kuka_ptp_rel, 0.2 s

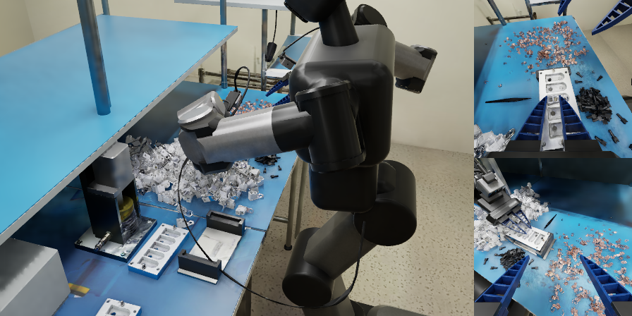R joints 47 -38 -47 -124 74 -59 34, 242 -410 134, 74 33 -59, 40 -92 -2, 102. L joints -77 15 -74 -70 -79 -38 -45, 325 -255 69, -12 -76 -64, -99 16 -1, 24. Camera -49 917 755, 26 -81 -54, -95 -30 0

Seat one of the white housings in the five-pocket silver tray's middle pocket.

L: PTP_REL {A1 -0.01, A2 -0.01, A3 -0.05, A4 -0.04, A5 -0.03, A6 0.05, A7 -0.08}
L: GRIP(18.9)
